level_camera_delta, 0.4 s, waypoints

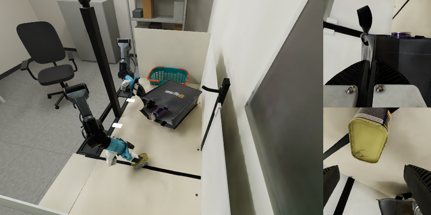R -140 740 407, 58 80 18, -56 23 79, 92. L -126 645 789, 66 17 -73, -32 94 -7, 1. Camera 839, 0 70 72, 100 0 0

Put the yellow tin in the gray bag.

R445512447517527507501 L500500500500500500499
